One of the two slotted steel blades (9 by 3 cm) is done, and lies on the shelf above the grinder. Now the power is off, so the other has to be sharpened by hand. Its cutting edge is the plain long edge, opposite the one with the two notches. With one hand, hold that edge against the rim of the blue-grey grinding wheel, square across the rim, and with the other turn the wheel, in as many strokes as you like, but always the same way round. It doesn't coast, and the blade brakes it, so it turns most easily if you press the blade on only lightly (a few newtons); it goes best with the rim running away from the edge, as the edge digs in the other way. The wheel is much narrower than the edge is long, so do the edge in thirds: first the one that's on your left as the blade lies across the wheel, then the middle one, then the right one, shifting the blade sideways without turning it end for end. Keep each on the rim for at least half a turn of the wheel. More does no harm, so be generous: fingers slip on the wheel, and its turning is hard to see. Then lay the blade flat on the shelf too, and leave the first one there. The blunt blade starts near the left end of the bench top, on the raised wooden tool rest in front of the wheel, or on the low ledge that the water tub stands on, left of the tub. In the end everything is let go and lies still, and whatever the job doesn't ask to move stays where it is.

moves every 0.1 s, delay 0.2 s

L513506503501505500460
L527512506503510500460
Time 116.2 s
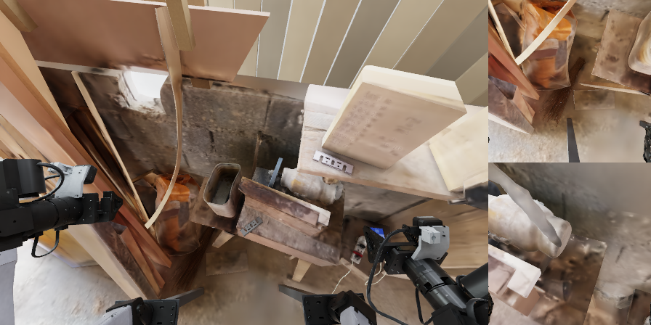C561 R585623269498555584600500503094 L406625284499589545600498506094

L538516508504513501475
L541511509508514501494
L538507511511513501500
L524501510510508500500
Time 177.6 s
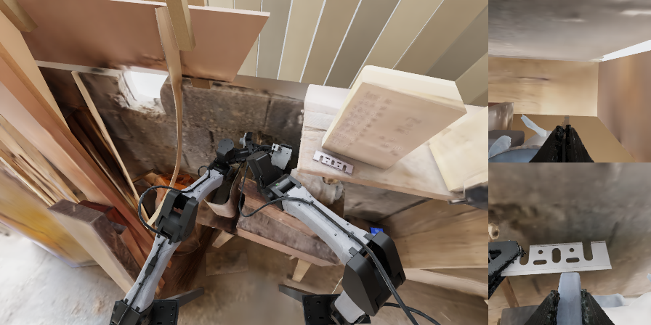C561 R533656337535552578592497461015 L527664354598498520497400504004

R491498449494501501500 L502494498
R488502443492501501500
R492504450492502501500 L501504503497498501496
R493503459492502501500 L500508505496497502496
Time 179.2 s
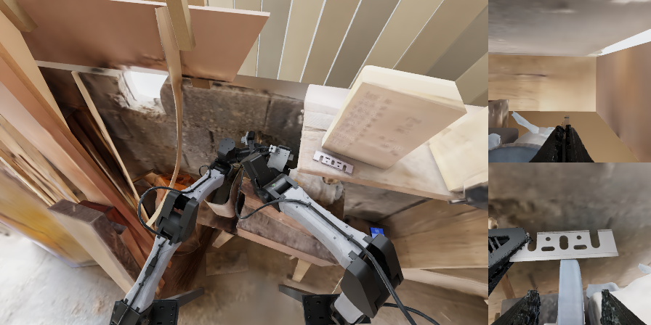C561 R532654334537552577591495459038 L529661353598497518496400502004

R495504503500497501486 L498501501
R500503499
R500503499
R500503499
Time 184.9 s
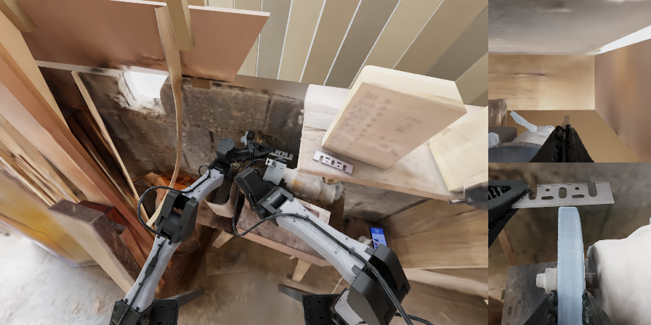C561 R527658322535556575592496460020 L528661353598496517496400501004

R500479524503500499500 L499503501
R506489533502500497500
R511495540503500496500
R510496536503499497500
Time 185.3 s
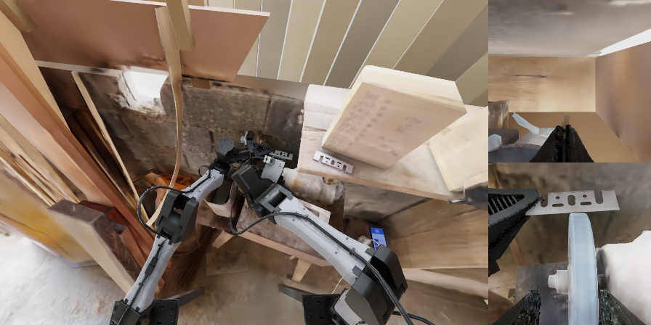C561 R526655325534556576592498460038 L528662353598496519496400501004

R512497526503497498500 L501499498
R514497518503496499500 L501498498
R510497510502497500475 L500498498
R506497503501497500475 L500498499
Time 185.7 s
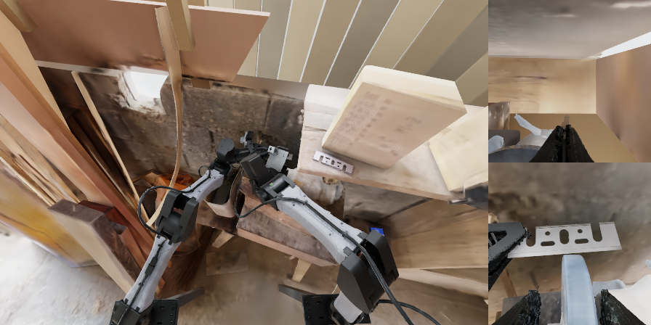C561 R531657335537553576591495459038 L528662353598497519496400502004

R498489500502497501487 L500498499
R500490499 L500498498
R500490499 L501498498
R500490499 L501498498
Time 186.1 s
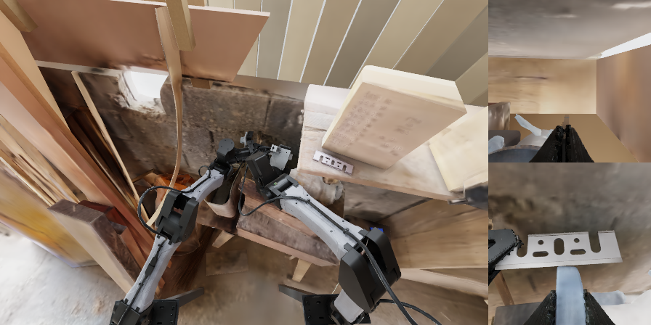C561 R533659337536553577592495460016 L528662353598497520496400502004

R497487484500499501500 L500498498
R494485470499499502500 L500498498
R492483458498500502500 L500498498
R489485446495500502500 L500498498
R486489438493500501500 L501498498
R489492445493500501500 L501498498
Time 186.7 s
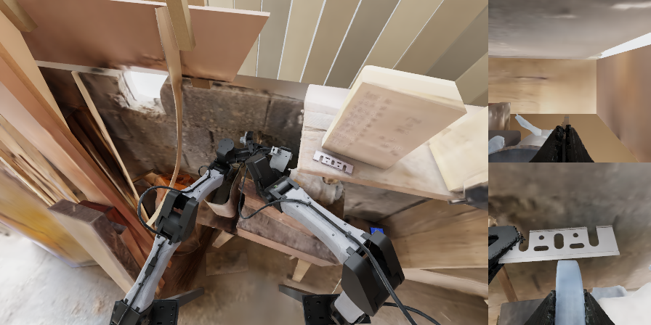C561 R532658334535553577592498460016 L528662353598497520496400502004

R491493453494500501500 L501497498
R492491461494500501500 L501497498
R493488475495500501523 L502497498
R494484488497499500523 L501497499
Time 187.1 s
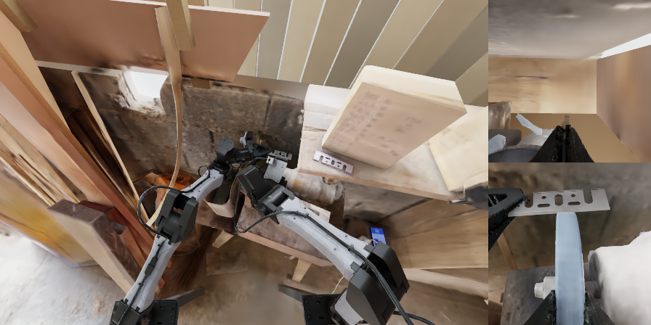C561 R528659324535556575591497460016 L527663353598497519497400502004

R498478507500500500513 L501497499
R501475523503500500500 L501497499
R508484533503500498500 L502497499
R513495539502500496500 L501496499
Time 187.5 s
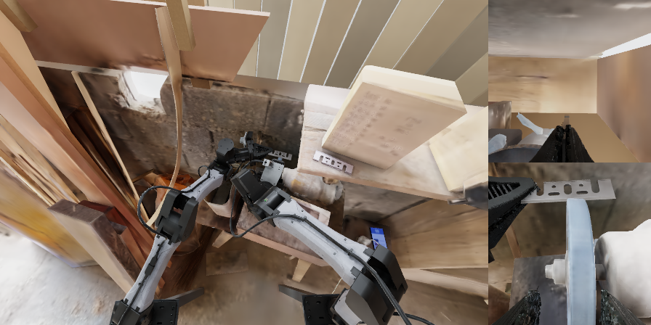C561 R525656322533557575592498461038 L527663353598497519497400502004

R510499535502499496500 L501497499
R511499526503497498500 L501497499
R514498518503496499500 L501497499
R510497510503497500475 L501497499
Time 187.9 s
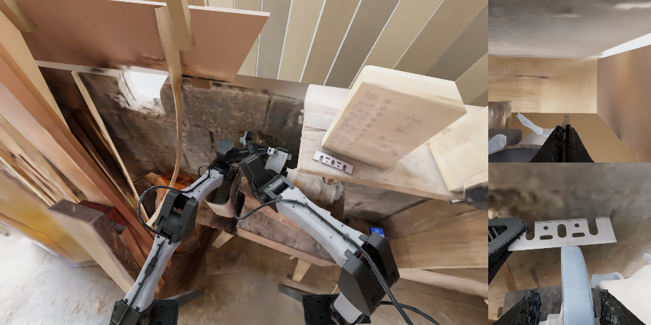C561 R530657333537554575591495458038 L527663353598497519497400502004

R506495503501497500475 L501497499
R498488500502497501487 L501497499
R500488498 L501497499
R500488498 L501497499
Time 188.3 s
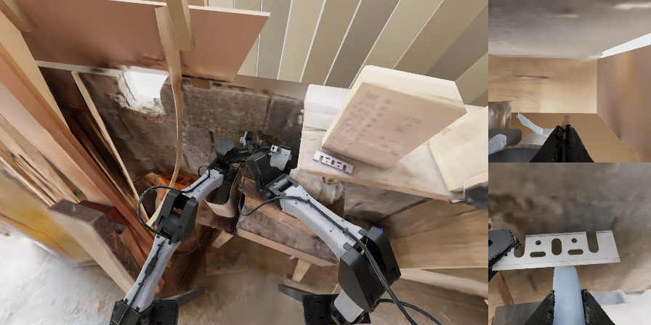C561 R533660337536553577592495460016 L527663353598497519497400502004

R500488498 L501497499
R497486484500499501500 L501497499
R493483470499499501500 L501497499
R493482458497500501500 L501497499
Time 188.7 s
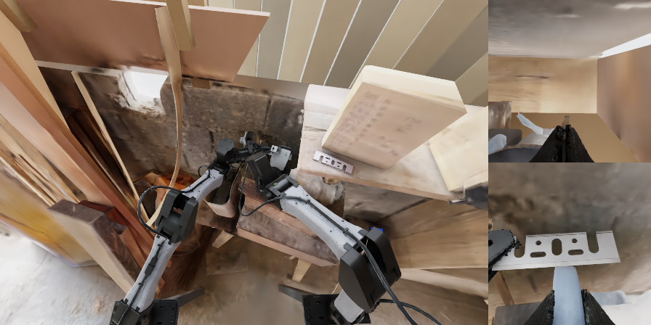C561 R533660337536553577592495460016 L527663353598497519497400502004

R491486448496501501500 L501498499
R488491443494502501500
R492495450495502500500
R493495459495503499500 L500502501
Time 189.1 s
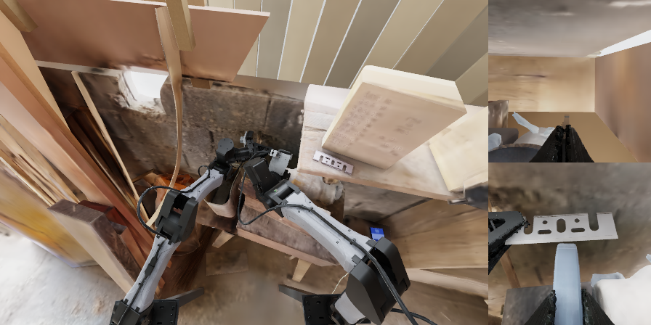C561 R530657330533555577593498462015 L527661353598496518496400502004

R495494466495503500500 L500502502
R495490480496502499524 L500503501
R496486492498502499524 L500504502
R499482511501502499513 L500504502
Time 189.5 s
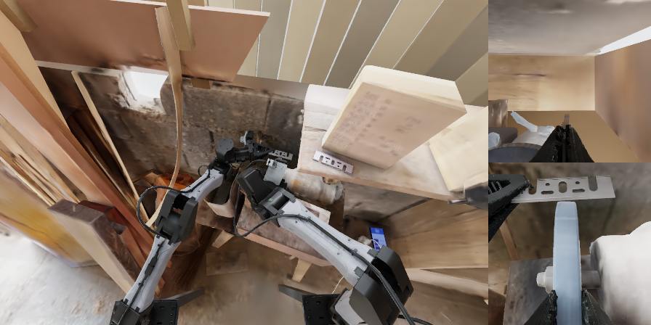C561 R527659321533558575592497462020 L527661353598496518496400501004

R503483525503503498500 L500504501
R509493535503503496500 L500503501
R514504542502502494500 L500503501
R512510538502501494500 L500502501
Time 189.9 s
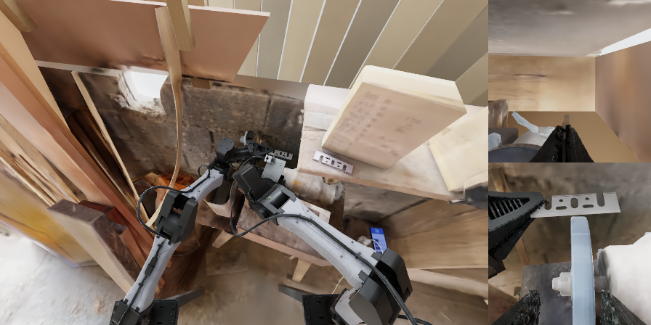C561 R525652324531556577593500462038 L528661353598496518496400502004

R514511528502500495500
R515510521502499497500
R511510512501499498475
R507511506499499499475
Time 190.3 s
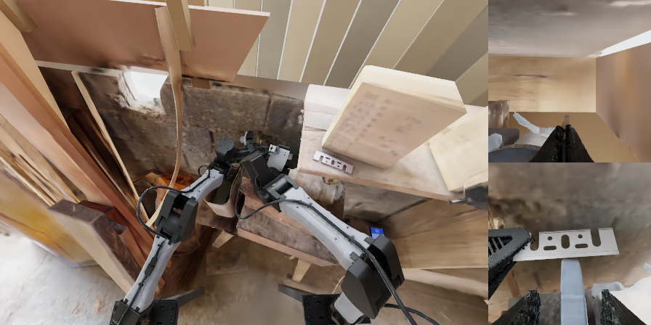C561 R531654334535553577592497460038 L528662353598497519496400502004

R499505503500499500487
R501504500
R501504500
R501504500
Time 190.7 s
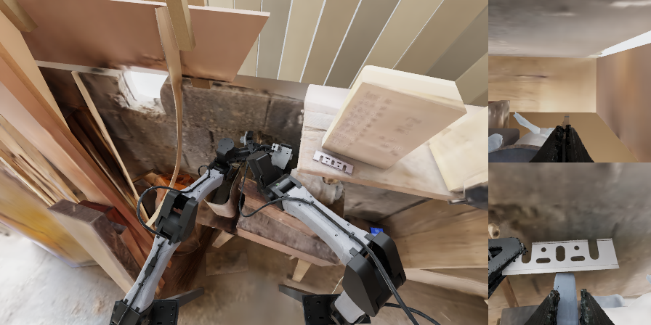C561 R533656337535552578592497461015 L528662353598497519497400502004

R498501485498501500500
R494498471497501501500
R493496459495501501500
R491499448493501501500
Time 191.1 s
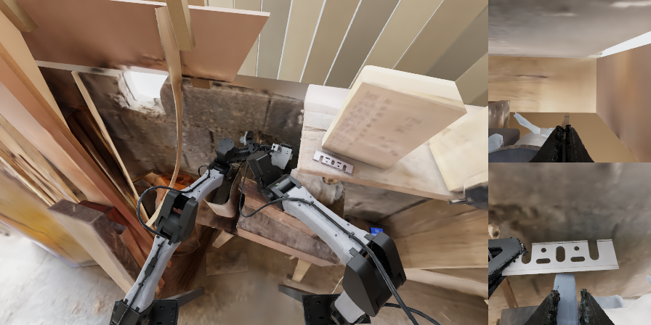C561 R533656336535551579592497461015 L528662353598497519497400502004

R488502442491501501500
R491504450492502500500
R493503459492502500500
R494501466493502500500 L500502500
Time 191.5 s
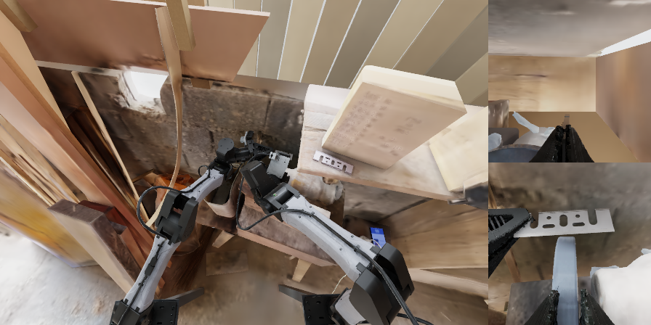C561 R529655326533554578592499462015 L528661353598497518496400502004

R497496482495502500524 L499502501
R497491494497501499524 L499502501
R499486513500501499513 L499502501
R500484526503501499500 L499502501
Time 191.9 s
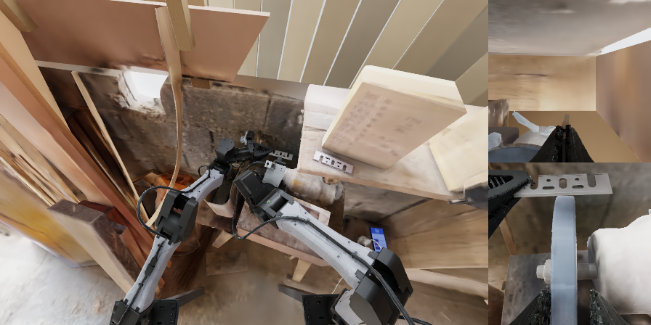C561 R526658320533558575592496462032 L528661353598497518496400501004

R506493536502501497500 L500502501
R510503542502501495500
R508505538502500496500
R511507528502499497500
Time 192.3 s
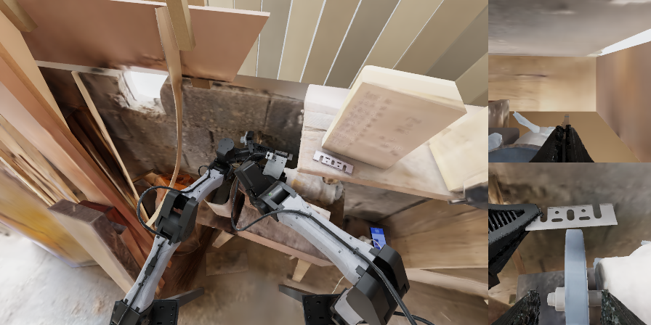C561 R527653327534555576592498460038 L528662353598497518496400501004

R514507520502498499500
R510506513502498499475
R505507506500498499475
R498499503500498500486
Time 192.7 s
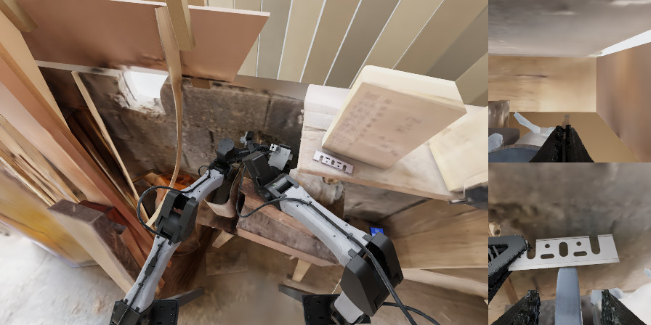C561 R533656336537552577591496459033 L528662353598497519496400502004

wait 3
R497496486499500500500 L494500502
R494493471497500500500 L488500504
R493491459496500501500 L483500505500501500496
R490494447495501501500 L479501506
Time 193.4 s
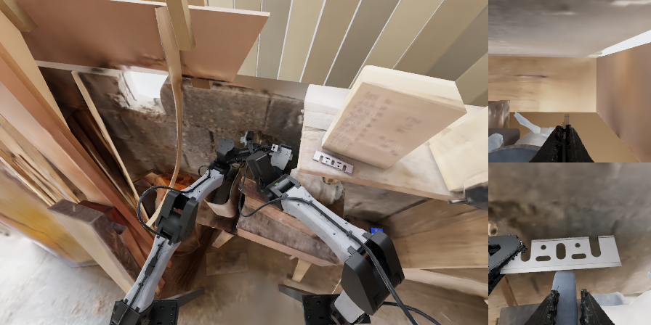C561 R533657336535552578592497461015 L528662353598497519496400502004

R487497440493501502500 L476502506
R491501448493502501500 L478501505
R493500458494502501500 L484497502
R493497465494502501500 L491494499502503500496
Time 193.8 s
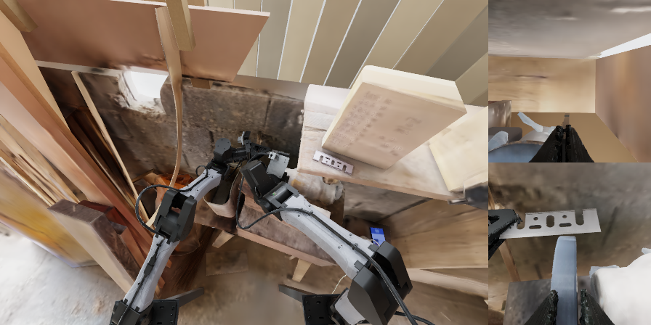C561 R529656327533554577592497462015 L524663354598497519496400503004

R494492478496502500524 L496493498502503500496
R495488490497501500524 L498492498503502500496
R499483510501502500513 L498493498503502500496
R502483525504502499500 L498493498503502500496
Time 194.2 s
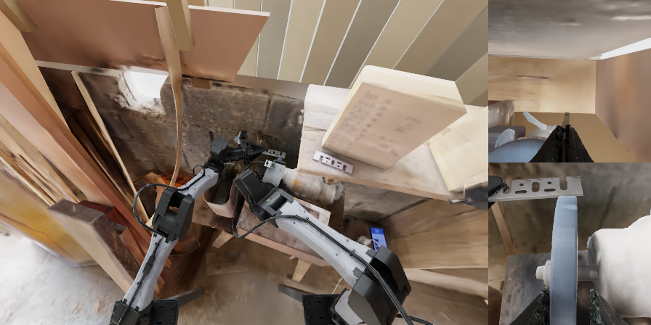C561 R526658320533558574592495462032 L521664355598497519496400504004

R508493532503502497500 L498493498503502500496
R509503533502501496500 L498493498502502500496
R507506531502501496500 L497493498502502500496
R503503527502500498500 L498493498502502500496
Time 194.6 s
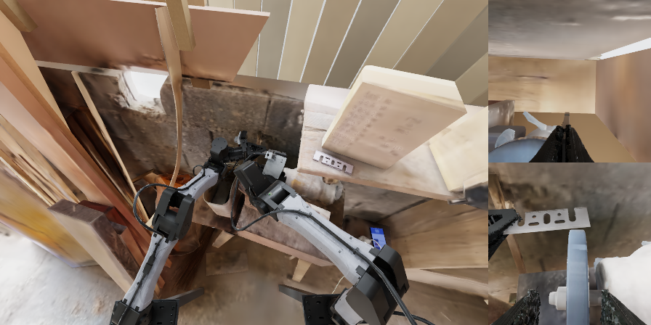C561 R527653327534555576592497461038 L521664355598497519496400504004

R499500521 L498493498502502500496
R501500515 L498493498502502500496
R502503511 L499493498502502500496
R503506509501499501500 L499493498502502500496
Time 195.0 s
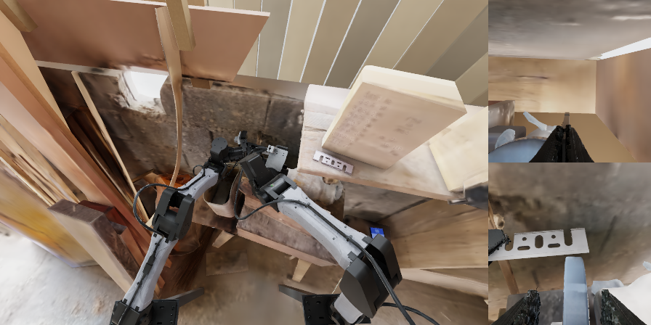C561 R530654333536553577592495461038 L521664355598497519496400503004

R504509507 L499493498
R505512504 L499493498
R505511503 L499493498
R504508503 L498493498
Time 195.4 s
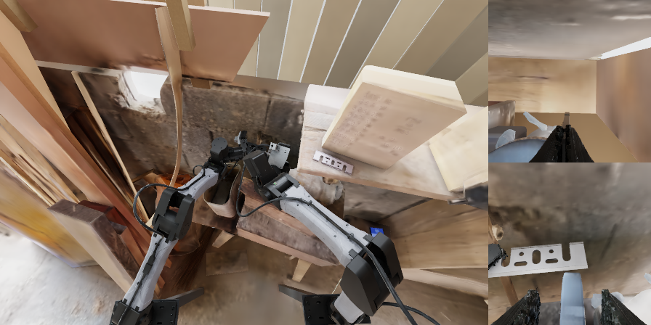C561 R532654336536552578592495461038 L521664355598497519497400503004

R502505502 L499493498
R500504500 L499493498
R499503499 L499493497
R499503499 L499493498
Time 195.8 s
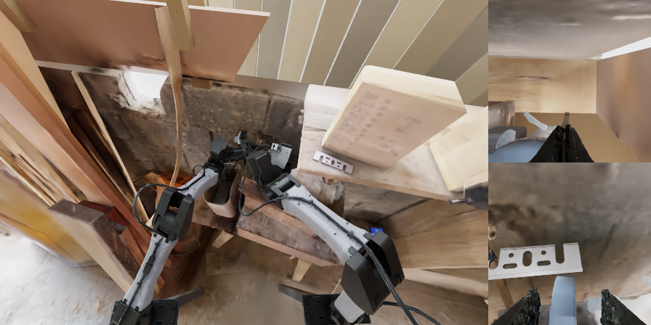C561 R533656337536552578592495461038 L521664355598497519497400503004

R499503499 L499493498
R499503499 L499493498
R499502499 L499493498
R500501499 L499493498
L500493497
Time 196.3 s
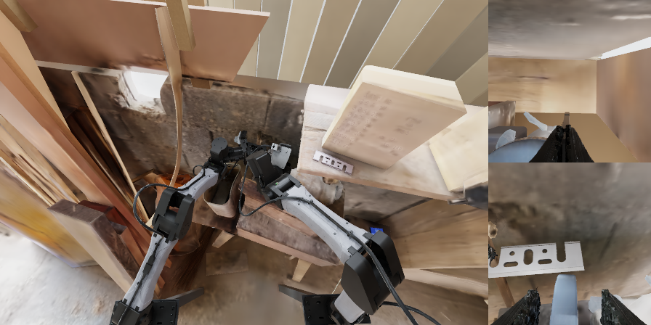C561 R533656337535552578592495462038 L521664355598497519497400503004

L500493497
L500494497
L500494497
L501494496
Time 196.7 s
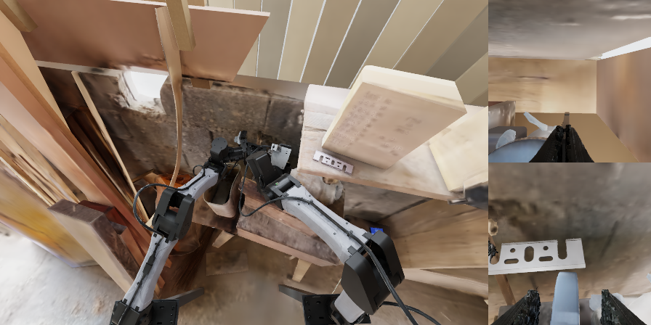C561 R533657337535553577592495462038 L521664355598497519497400503004

R500499499501501500475 L501494496
R500499499501501500475 L501493497
R500499500501501500487 L500494497
R500499500 L500493497
L500493497
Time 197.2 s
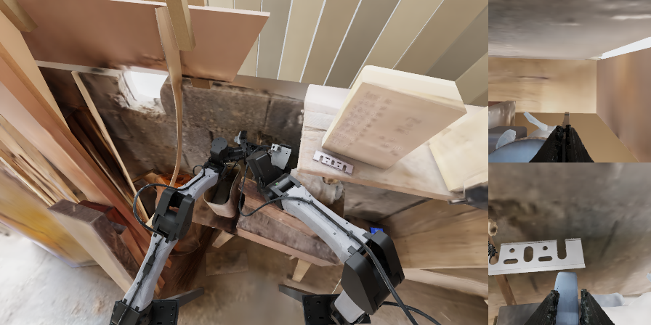C561 R533657337535553577592495462015 L521664355598497519497400503004

L501494497
R497496485500501500500 L500494496501503499496
R494494471498501501500 L500494496501503499496
R495492459497501501500 L499494496501503499496
R491495450494500499500 L500495496
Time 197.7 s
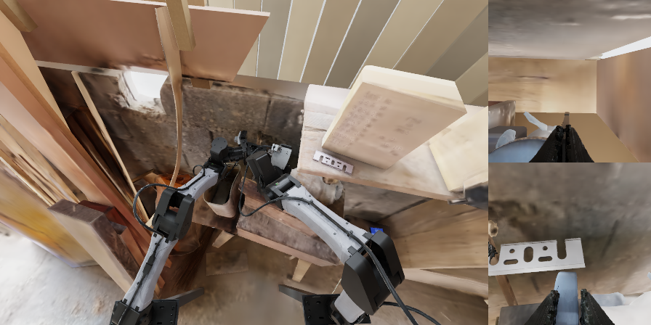C561 R533657336535553578592497461015 L521664355598497519497400502004

R489500444492500498500 L499497498
R492503453492500497500
R494503461492500497500 L501505501
R495501468492500497500 L501507502
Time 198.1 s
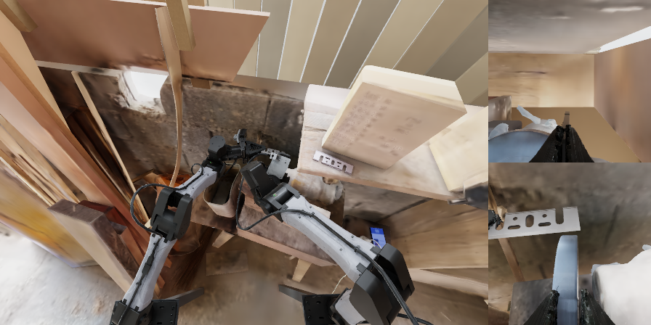C561 R529655326533554577592501461016 L520661354599496516496400501004

R496497483494500497523 L501508503
R497494495495499496523 L501508503498498501496
R499487514499499496513 L501508504498498501496
R499486529501500496500 L501508503498498501496
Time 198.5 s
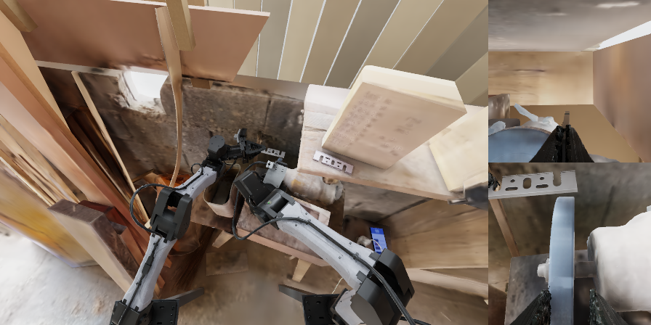C561 R526657319533558575592499460031 L520660354599495515495400500004

R505495538501499494500 L501508503
R510506545500499492500 L501507503
R510511539500498491500 L501506502
R511511531500496493500 L500505502
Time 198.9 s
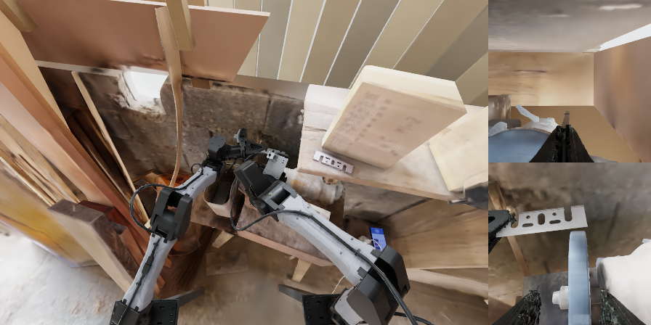C561 R527652327534555576591502458038 L520661354599496515496400501004

R513511523501495495500 L500504501
R509510516500495496475 L500504501
R505510509498496497475 L500504501
R496501506499495499487 L500504501
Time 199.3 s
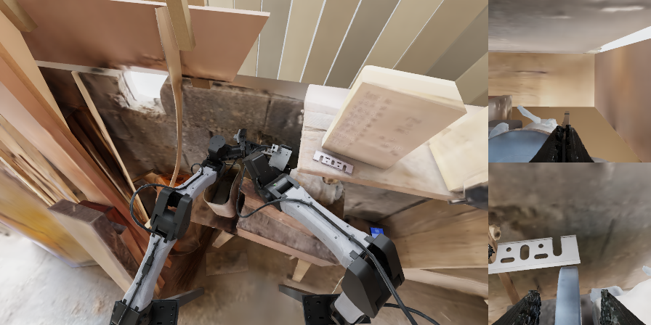C561 R533655335537552577590498457032 L520661355599497516496400501004

R501501503499498496500 L500503501
R502501503499498497500 L500503501
R502501503499498497500 L500503501
R498499488498499498500 L500503501
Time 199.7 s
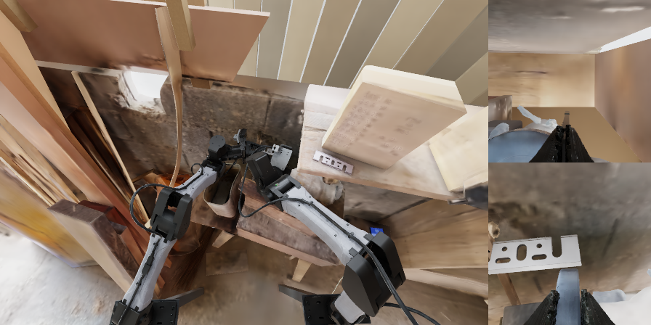C561 R533656336535553578592498460016 L520661355599497516496400501004

R495496473497500499500
R493494461496500500500
R491497449494501500500 L500498498
R488500443493501501500 L500496498
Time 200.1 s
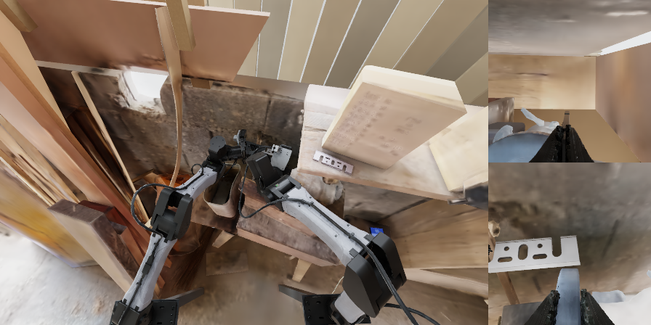C561 R532656335534552578592498461015 L520663355598497517497400502004

R492503451493502500500 L500494497
R493502460493502500500 L500495498
R494500467493502500500 L500495498
R495496481495502499524 L500495498
